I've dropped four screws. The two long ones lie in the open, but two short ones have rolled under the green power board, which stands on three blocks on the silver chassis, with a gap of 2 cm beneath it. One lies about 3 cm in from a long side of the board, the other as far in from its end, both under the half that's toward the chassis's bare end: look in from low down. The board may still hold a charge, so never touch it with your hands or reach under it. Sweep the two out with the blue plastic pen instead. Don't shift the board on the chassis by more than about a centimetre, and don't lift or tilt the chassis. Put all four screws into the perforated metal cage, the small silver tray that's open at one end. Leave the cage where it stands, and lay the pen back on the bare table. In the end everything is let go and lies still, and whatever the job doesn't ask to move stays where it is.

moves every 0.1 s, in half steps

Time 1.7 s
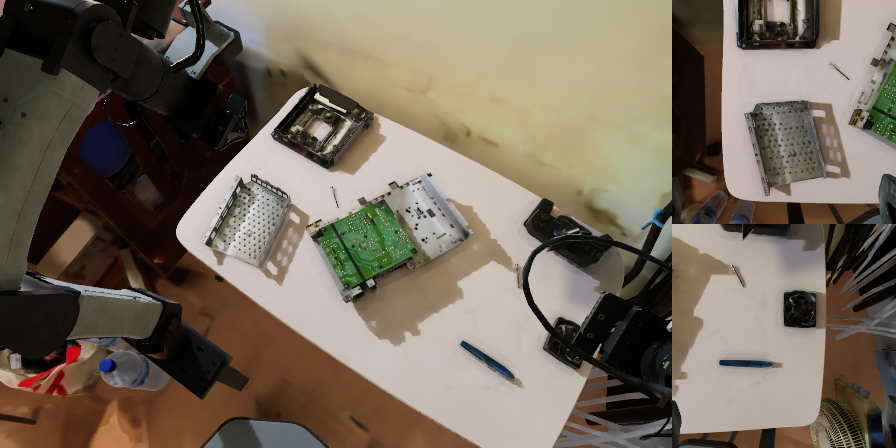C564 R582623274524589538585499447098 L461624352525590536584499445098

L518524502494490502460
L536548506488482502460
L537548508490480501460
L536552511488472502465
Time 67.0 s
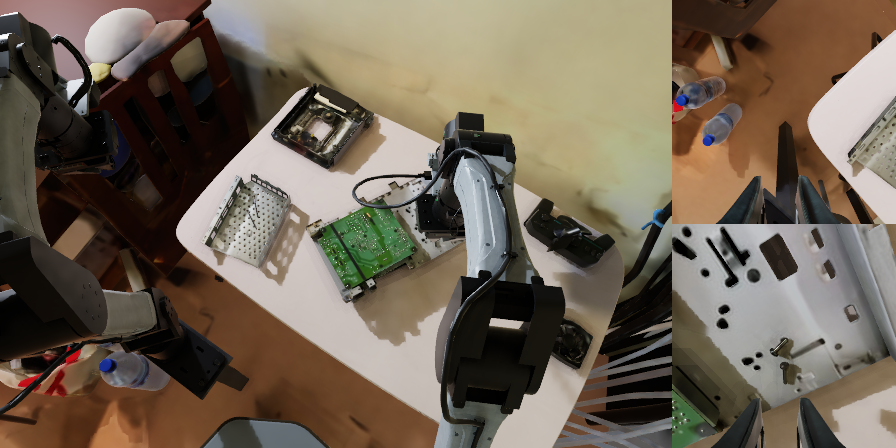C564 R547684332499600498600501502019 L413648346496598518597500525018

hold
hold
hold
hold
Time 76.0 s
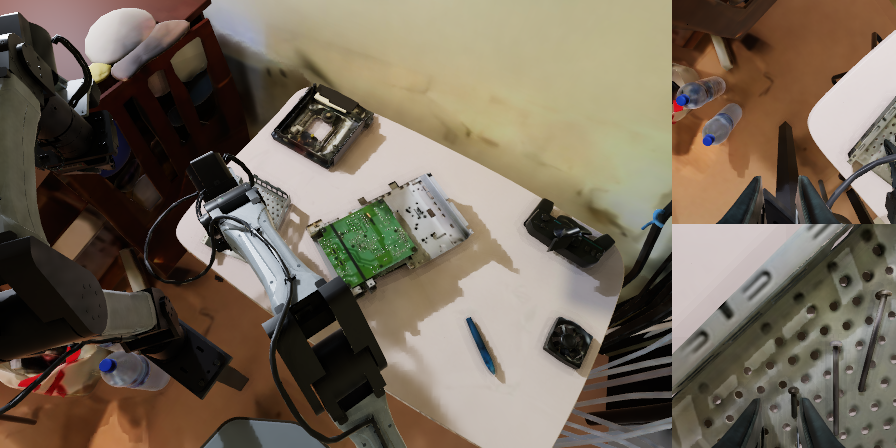C564 R456696341483593532588500547018 L413648346496598518597500525018

R511392502506506504500
R520358510512510509500
R545372508510518509500
R568388512508526512500
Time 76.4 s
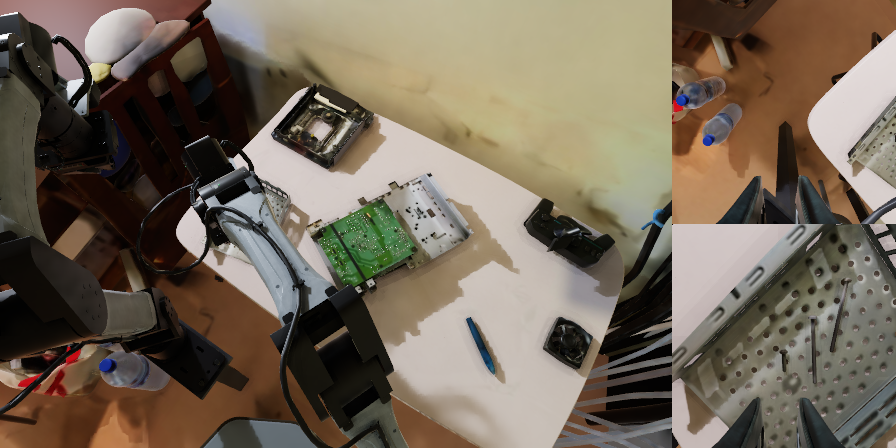C564 R458686340484594531589500545018 L413648346496598518597500525018

R579416513505528509500
R591452500496532506500
R593478487488532502500
R585484483488530502500
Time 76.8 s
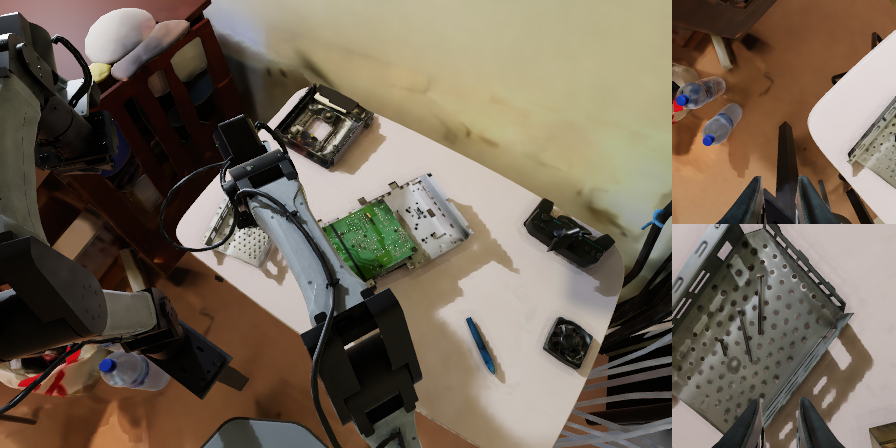C564 R473678342488594532596503528018 L413648346496598518597500525018

R588478486491530503500
R591472487491532505500
R586470487493530505500
R586472487494530506500
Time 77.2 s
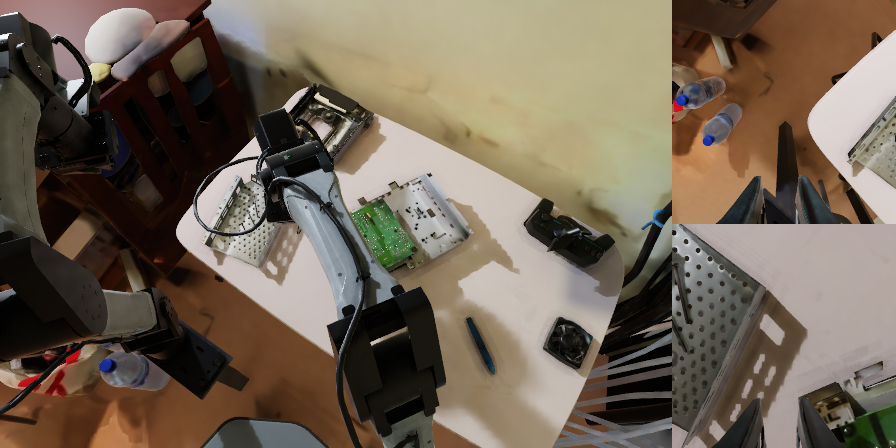C564 R487678342493596528599504512018 L413648346496598518597500525018

R585476483491530505500
R580476480489530506500
R583476484491530505500
R583476484492530507500
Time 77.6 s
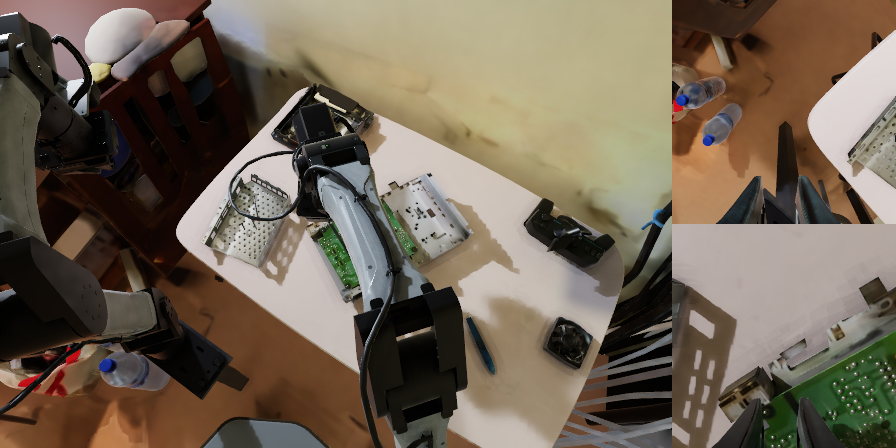C564 R501677341497597522600504496018 L413648346496598518597500525018

R577474484492528507500
R581474482492530507500
R579474485492530507500
R573472489494528508500
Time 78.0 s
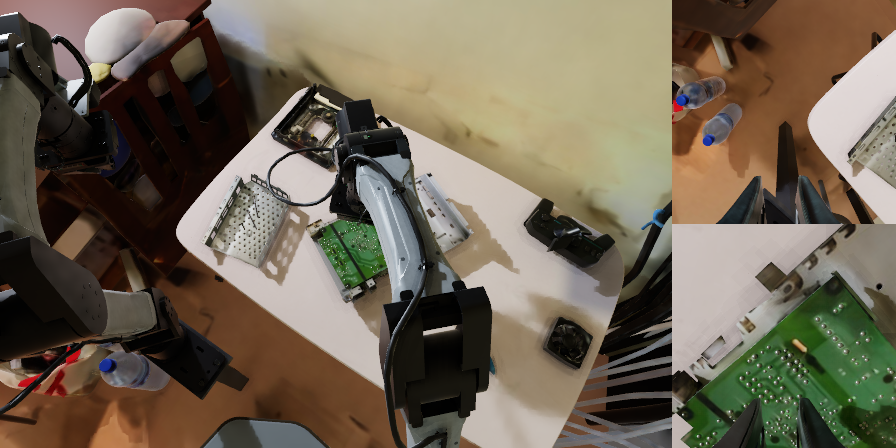C564 R513678339500599515598503481018 L413648346496598518597500525018

R575468495496530508500
R575468497498530507500
R571474498498528507500
R575482497494530506500
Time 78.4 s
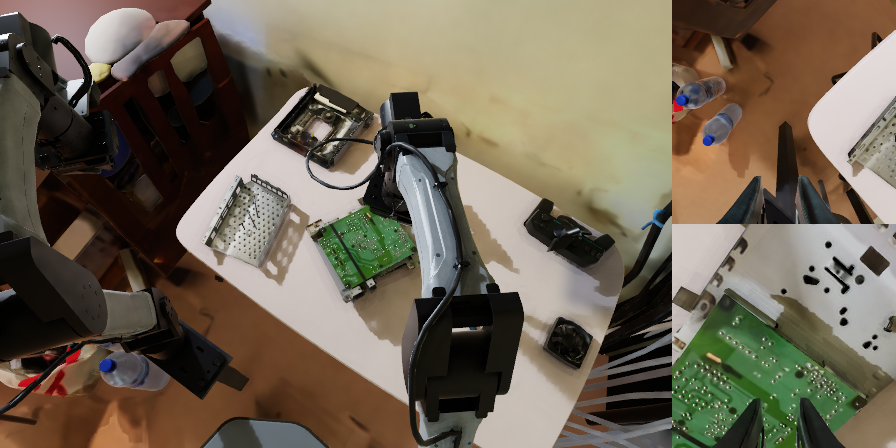C564 R528674338501599511593503464018 L413648346496598518597500525018

R577488496491530505500
R571498498491528505500
R566518496489528506500
R556528497489528506500
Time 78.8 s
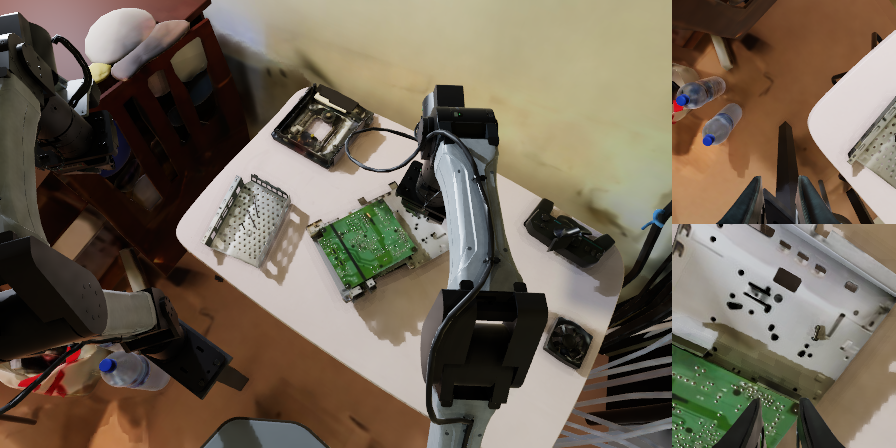C564 R541674337502600505586501450018 L413648346496598518597500525018

R545530497491526505500
R531524498493520505500
R516524497496516506500
R506524498498512505500
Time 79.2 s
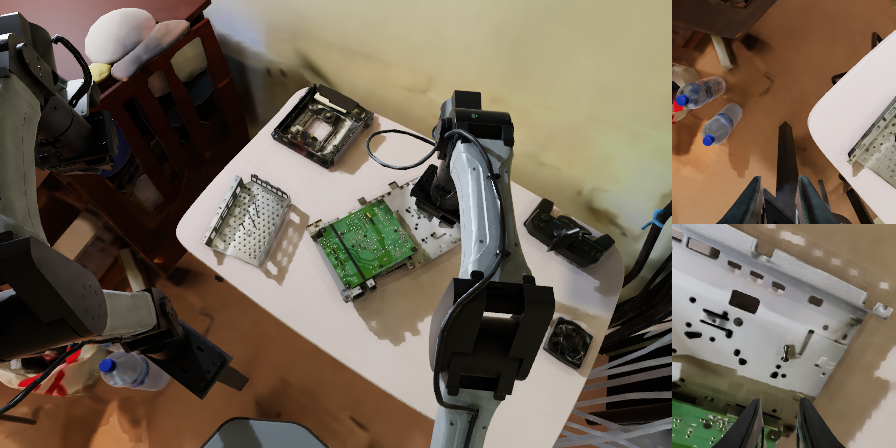C564 R546677337502600501581499441018 L413648346496598518597500525018

R502528495495512504500
R504532494493510505500
R504538492493510505500
R506538492493508505500
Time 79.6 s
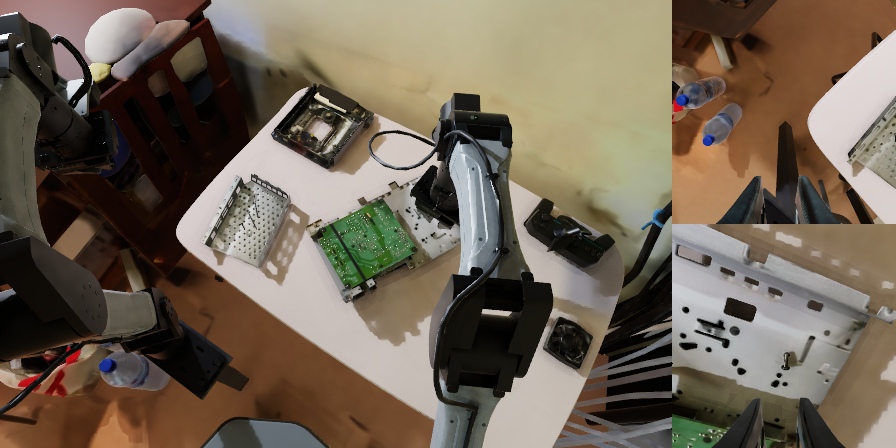C564 R546680337502600501579499438018 L413648346496598518597500525018

R505534490493508505500
R505536490493508505500
R503532490493506505500
R502528489493506505500
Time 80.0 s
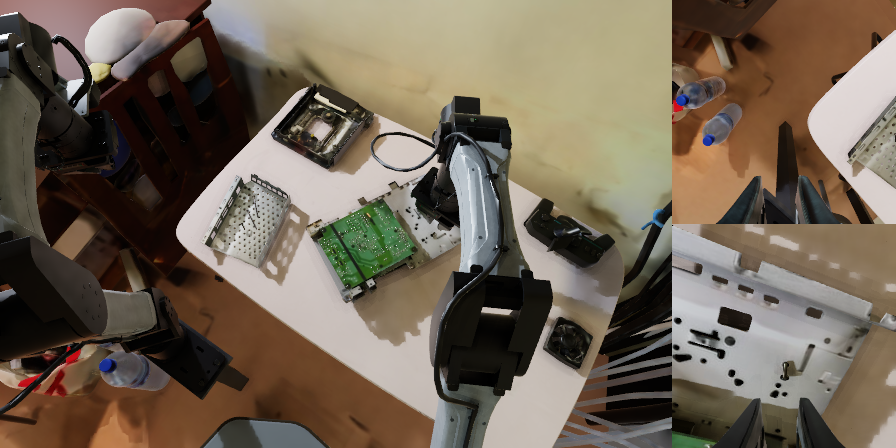C564 R547682337502600500577499436018 L413648346496598518597500525018

R500522489495504504500
R500520489495504504500
R500520489495502504500
R500518489495502504500
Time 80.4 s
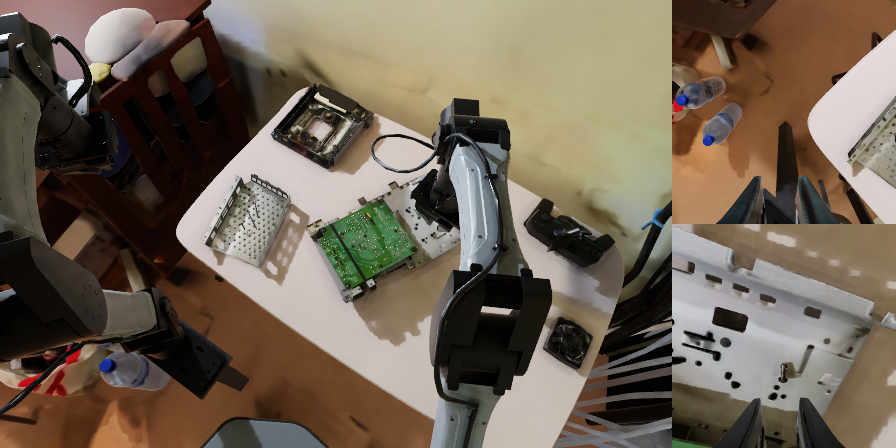C564 R547682337501600499577499436018 L413648346496598518597500525018

R501514491
R501508496
R499504498
hold
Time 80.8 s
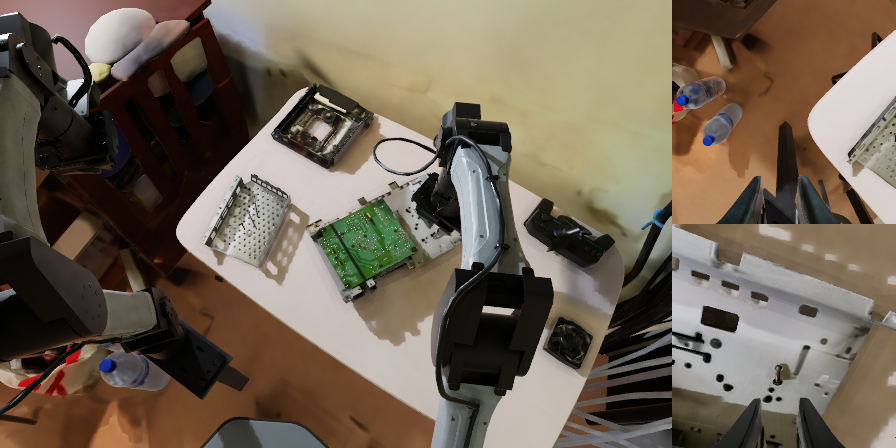C564 R547684336500600498576499435018 L413648346496598518597500525018

hold
R499512498
R499522498
R499522496
